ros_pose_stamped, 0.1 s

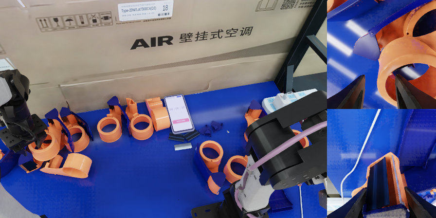R 55 -452 105, 31 3 -95, -5 100 2, 41. L 277 285 108, -9 17 -98, 57 -80 -19, 35. Camera -123 -21 733, 59 -13 -80, -21 -98 0
right_pose: {position: {x: 0.0549, y: -0.4525, z: 0.1049}, orientation: {x: -0.021, y: 0.987, z: 0.014, w: 0.158}}
right_gripper: {position: 0.0414}
left_pose: {position: {x: 0.2775, y: 0.2846, z: 0.1084}, orientation: {x: -0.947, y: -0.305, z: 0.018, w: 0.095}}
left_gripper: {position: 0.0346}

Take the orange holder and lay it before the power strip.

right_pose: {position: {x: 0.0558, y: -0.4557, z: 0.0859}, orientation: {x: -0.020, y: 0.988, z: 0.007, w: 0.152}}
right_gripper: {position: 0.0000}
left_pose: {position: {x: 0.2759, y: 0.2850, z: 0.0936}, orientation: {x: -0.950, y: -0.298, z: 0.017, w: 0.094}}
left_gripper: {position: 0.0349}
